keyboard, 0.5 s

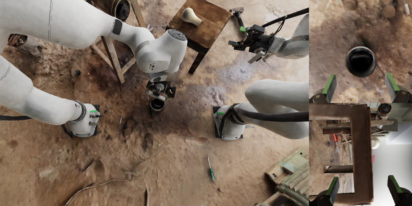R 421 560 482, -95 3 31, -3 -100 1, 91. L 19 645 168, -15 92 -37, -93 0 38, 91. Camera 809, -1 98 20, 100 1 0

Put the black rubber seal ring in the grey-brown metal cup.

-
